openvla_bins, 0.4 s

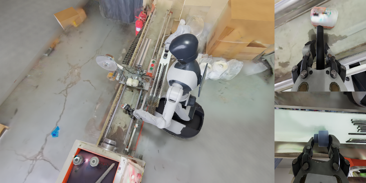R 403 -507 1933, 0 43 90, -24 88 -42, 46. L -101 242 1675, -53 -1 85, 63 -68 38, 26. Camera 1655, 0 -43 -90

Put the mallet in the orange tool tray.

128 126 124 128 128 128 0 128 126 123 128 128 128 0
